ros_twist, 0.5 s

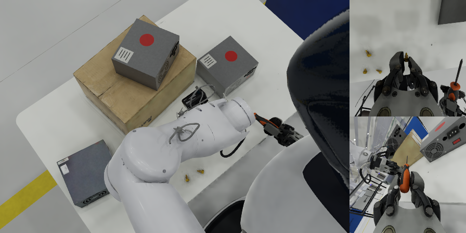R 218 -214 114, 97 25 5, 20 -64 -74, 24. L 331 -98 77, 24 -16 -96, -9 -99 14, 10. Camera 145 224 1082, 27 -23 -93, -66 -76 0

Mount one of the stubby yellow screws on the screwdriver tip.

right_twist: {linear: {x: 0.000, y: 0.034, z: -0.001}, angular: {x: 0.00, y: 0.00, z: 0.00}}
right_gripper: {position: 0.000}
left_twist: {linear: {x: 0.070, y: -0.012, z: 0.065}, angular: {x: -0.23, y: -0.01, z: 0.36}}
left_gripper: {position: 0.002}
